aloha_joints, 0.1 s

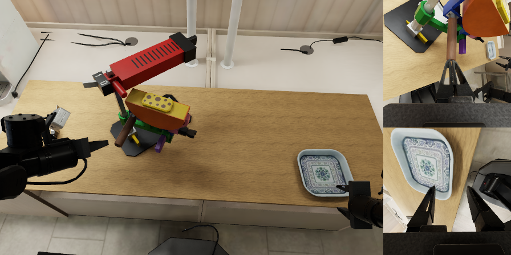R joints -18 99 -26 -7 9 68, 271 -389 95, 46 4 -88, -88 -7 -47, 48. L joints 1 95 -33 -17 -36 -21, 323 232 220, 60 -57 -57, -16 -78 61, 0. Camera 40 -6 774, 53 4 -85, 7 -100 0
[0.013, 1.665, -0.584, -0.293, -0.632, -0.363, 0.00, -0.308, 1.726, -0.453, -0.117, 0.150, 1.194, 0.53]

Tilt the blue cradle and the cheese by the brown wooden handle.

[0.002, 1.668, -0.567, -0.310, -0.641, -0.362, 0.00, -0.308, 1.726, -0.453, -0.117, 0.150, 1.194, 0.54]
